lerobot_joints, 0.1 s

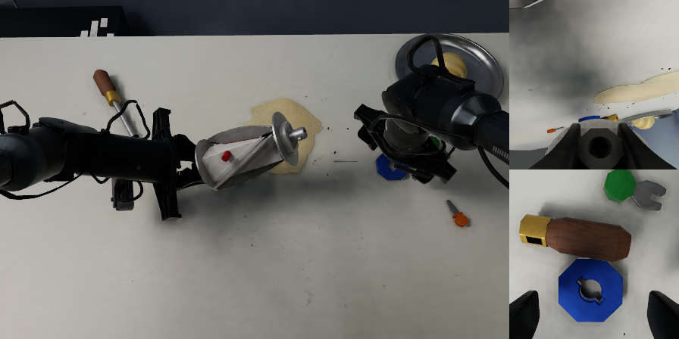R joints 28 122 -82 -17 49 75, 425 -212 42, 21 -20 -96, -71 -70 -1, 74. L joints 1 118 -64 -78 48 -40, 394 91 66, 22 -75 -62, 97 14 18, 26. Camera 66 22 640, 49 -1 -87, -1 -100 0
{"right_j1.pos": 28.4, "right_j2.pos": 121.8, "right_j3.pos": -82.1, "right_j4.pos": -17.5, "right_j5.pos": 49.0, "right_j6.pos": 74.8, "right_grip.pos": 74, "left_j1.pos": 1.2, "left_j2.pos": 118.2, "left_j3.pos": -64.1, "left_j4.pos": -77.8, "left_j5.pos": 48.5, "left_j6.pos": -40.4, "left_grip.pos": 26}

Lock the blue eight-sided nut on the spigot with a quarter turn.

{"right_j1.pos": 28.2, "right_j2.pos": 124.6, "right_j3.pos": -81.2, "right_j4.pos": -18.7, "right_j5.pos": 45.2, "right_j6.pos": 76.0, "right_grip.pos": 74, "left_j1.pos": 1.2, "left_j2.pos": 118.2, "left_j3.pos": -64.1, "left_j4.pos": -77.8, "left_j5.pos": 48.5, "left_j6.pos": -40.4, "left_grip.pos": 0}
